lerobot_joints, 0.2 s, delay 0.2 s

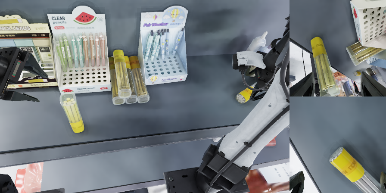R joints -44 106 79 -67 -6 -116, 243 -443 73, 2 11 -99, 95 -32 -1, 98. L joints 5 78 62 -70 32 -61, 239 160 150, 11 -53 -84, 89 -33 32, 60. Camera -85 -10 546, 55 -16 -82, -17 -98 8
{"right_j1.pos": -44.2, "right_j2.pos": 105.6, "right_j3.pos": 78.8, "right_j4.pos": -66.6, "right_j5.pos": -5.5, "right_j6.pos": -115.7, "right_grip.pos": 100, "left_j1.pos": 4.8, "left_j2.pos": 77.7, "left_j3.pos": 62.0, "left_j4.pos": -70.2, "left_j5.pos": 32.4, "left_j6.pos": -61.4, "left_grip.pos": 61}

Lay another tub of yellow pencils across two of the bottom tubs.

{"right_j1.pos": -44.2, "right_j2.pos": 105.6, "right_j3.pos": 78.8, "right_j4.pos": -66.6, "right_j5.pos": -5.5, "right_j6.pos": -115.7, "right_grip.pos": 100, "left_j1.pos": 18.3, "left_j2.pos": 77.1, "left_j3.pos": 55.7, "left_j4.pos": -82.2, "left_j5.pos": 46.3, "left_j6.pos": -59.0, "left_grip.pos": 61}
